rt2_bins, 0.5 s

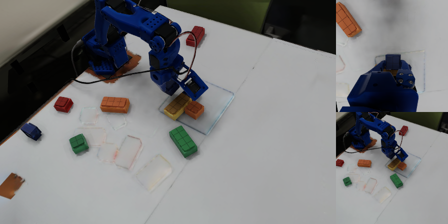R 202 -7 53, -16 3 -99, 7 100 2, 30. Camera 515 -321 536, -44 41 -80, 78 62 -11

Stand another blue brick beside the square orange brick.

0 129 126 119 128 136 124 255
